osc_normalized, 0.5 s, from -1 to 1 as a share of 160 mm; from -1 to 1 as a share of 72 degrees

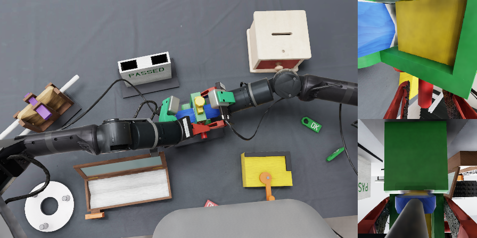R 399 -17 112, -9 90 -42, -100 -10 1, 74. L 340 -7 153, 6 -82 -57, 5 -57 82, 33. Camera 211 64 921, 22 -3 -98, -12 -99 0

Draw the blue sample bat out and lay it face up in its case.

[-0.017, -0.026, -0.022, -0.005, 0.009, 0.002, -0.92, -0.030, 0.124, 0.076, 0.000, 0.000, 0.000, 0.31]
